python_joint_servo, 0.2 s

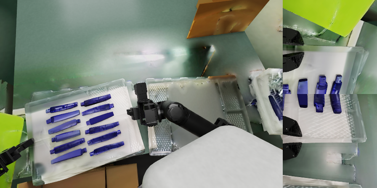R joints -24 -13 49 -101 -94 40 -71, 387 81 42, 36 27 -89, 9 -96 -26, 12. L joints 22 47 40 -90 41 65 -29, 326 605 43, 53 -12 -84, 19 -95 25, 14. Camera 162 71 859, 35 -7 -93, -19 -98 0
right.servo_j([-0.413, -0.219, 0.851, -1.759, -1.647, 0.690, -1.247])
right.gripper.move(0.012)
left.servo_j([0.377, 0.815, 0.690, -1.571, 0.708, 1.143, -0.514])
left.gripper.move(0.014)

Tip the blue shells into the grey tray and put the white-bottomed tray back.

right.servo_j([-0.428, -0.206, 0.837, -1.779, -1.685, 0.703, -1.251])
right.gripper.move(0.000)
left.servo_j([0.353, 0.819, 0.693, -1.599, 0.741, 1.188, -0.521])
left.gripper.move(0.000)
